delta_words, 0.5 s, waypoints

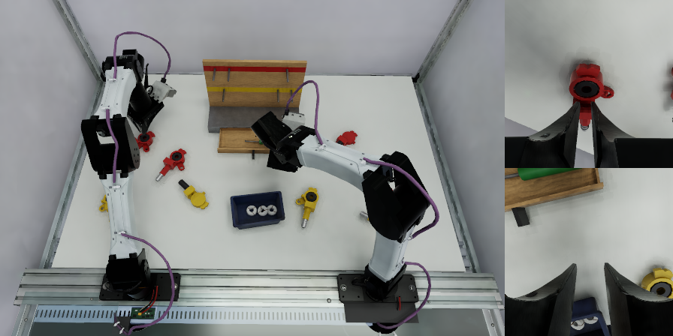R 86 859 507, 9 83 55, 98 4 -21, 30. L -343 880 645, 6 100 6, 77 -1 -64, 14. Camera 938, 0 87 50, 100 0 0

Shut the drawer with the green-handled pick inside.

R left 62 up 4 away 36 tipaway 12 ccw 8 tipright 3 open 1 L right 0 close 1
